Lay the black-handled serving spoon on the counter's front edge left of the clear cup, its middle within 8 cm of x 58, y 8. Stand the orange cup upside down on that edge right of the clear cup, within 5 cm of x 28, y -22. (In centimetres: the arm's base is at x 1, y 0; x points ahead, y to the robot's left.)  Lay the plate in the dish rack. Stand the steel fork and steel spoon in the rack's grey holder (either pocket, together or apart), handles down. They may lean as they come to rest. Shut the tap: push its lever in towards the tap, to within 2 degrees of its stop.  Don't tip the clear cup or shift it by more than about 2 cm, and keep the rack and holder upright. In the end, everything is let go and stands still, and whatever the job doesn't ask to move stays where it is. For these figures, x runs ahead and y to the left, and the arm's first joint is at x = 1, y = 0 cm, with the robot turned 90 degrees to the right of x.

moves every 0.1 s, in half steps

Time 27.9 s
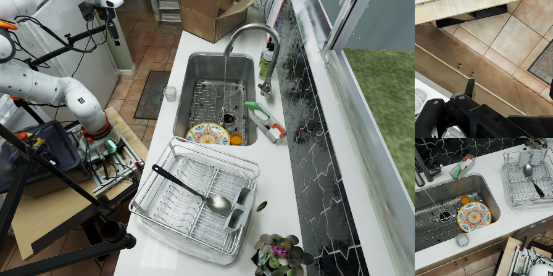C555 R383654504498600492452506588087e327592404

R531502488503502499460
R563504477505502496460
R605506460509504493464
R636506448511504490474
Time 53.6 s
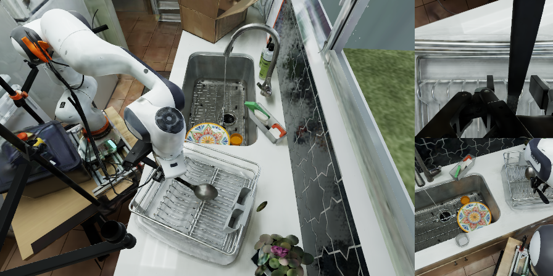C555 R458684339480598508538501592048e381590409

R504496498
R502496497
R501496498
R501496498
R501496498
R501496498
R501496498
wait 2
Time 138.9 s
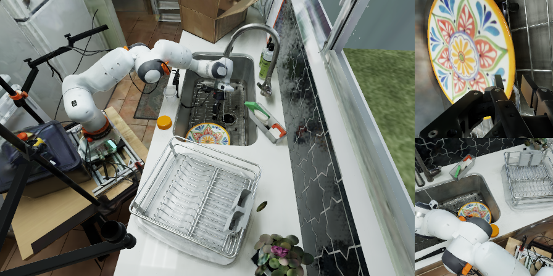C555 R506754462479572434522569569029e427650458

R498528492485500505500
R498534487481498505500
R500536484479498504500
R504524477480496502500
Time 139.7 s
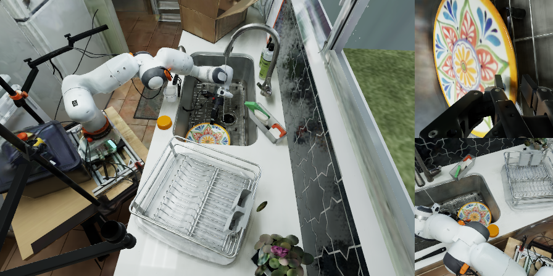C555 R503761458473564428520577561029e428660460

R509488473488494497500
R508490472488492497500
R505492473489492498500
R504492477489492498500
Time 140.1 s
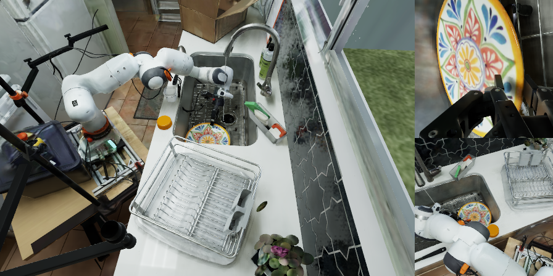C555 R503761456473562427519578559029e428661459

R505492480490494497500
R508490484492494498500
R506490485492494498500
R506490485492494498500
R505490487492494498500
R505490487492494498500
R507490488492494498500
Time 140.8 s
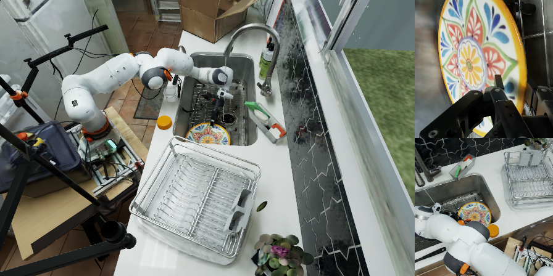C555 R503761455473562426519579559029e428661459

R504492489492494498500
R502492492495494497500
R504494493497496498500
R504494493
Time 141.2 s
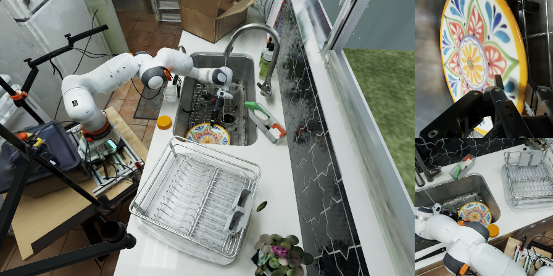C555 R503761454474560424518580557029e428661460

R506492494
R505492496
R505494496
R505494496
R505494496
R505494496
R505494496
R505494496
R504494498
R501496498
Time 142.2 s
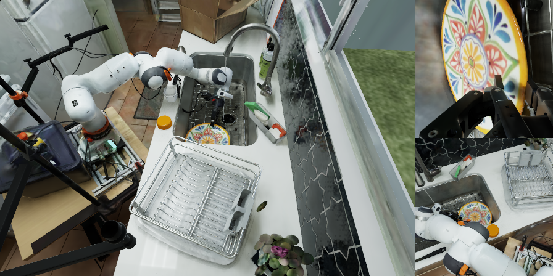C555 R504760453475560424518580557029e428660460

R501496498
hold
hold
hold
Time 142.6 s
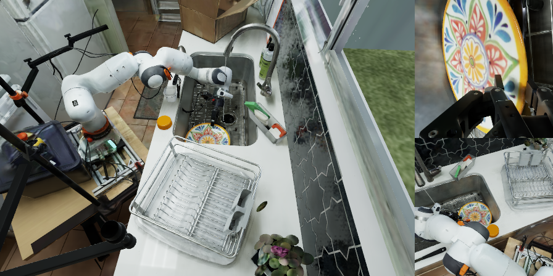C555 R504760453476560424518580557029e428660460

hold
hold
hold
hold
